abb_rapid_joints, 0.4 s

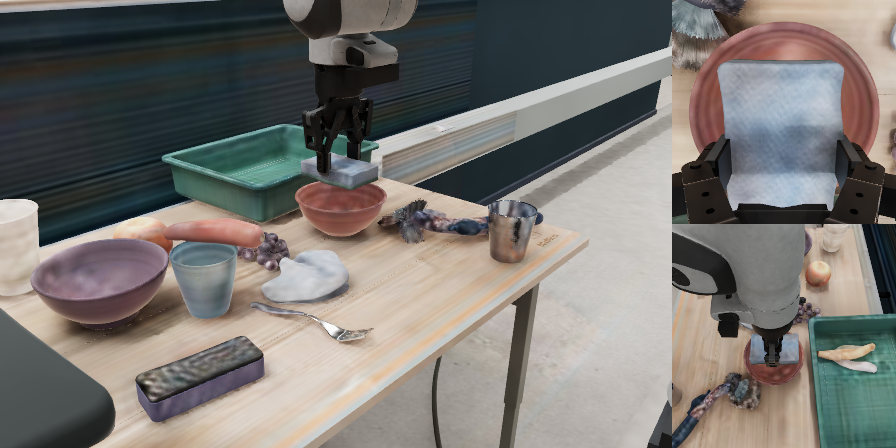R joints -1 26 -12 -114 8 139 121, 596 -139 115, 0 -1 -100, 7 100 -1, 58. Camera 23 597 409, 57 -72 -40, -79 -62 0
MoveAbsJ [-1.2,25.7,-12.3,-113.7,7.5,138.7,121.3], vmax, fine, tool0;
g_MoveTo 58.0;

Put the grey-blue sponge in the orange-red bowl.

MoveAbsJ [-2.0,31.3,-11.1,-113.6,9.2,144.0,120.0], vmax, fine, tool0;
g_MoveTo 18.0;
